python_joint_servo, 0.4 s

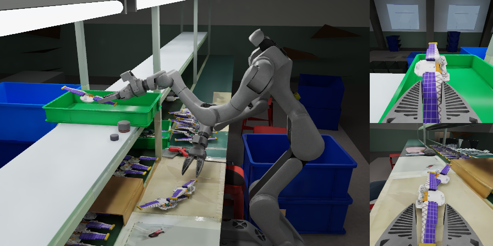R joints -66 -27 -16 -95 -5 1 55, 338 22 75, 18 84 -52, 98 -21 0, 71. L joints 17 -13 18 -96 -15 60 34, 795 34 475, 94 1 -35, 1 -100 0, 46. Camera 104 1778 1013, 14 -93 -34, -99 -15 0
right.servo_j([-1.146, -0.470, -0.281, -1.658, -0.089, 0.009, 0.967])
right.gripper.move(0.071)
left.servo_j([0.290, -0.230, 0.316, -1.679, -0.258, 1.046, 0.595])
left.gripper.move(0.046)

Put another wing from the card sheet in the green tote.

left.servo_j([0.257, -0.215, 0.331, -1.641, -0.305, 1.022, 0.646])
left.gripper.move(0.001)
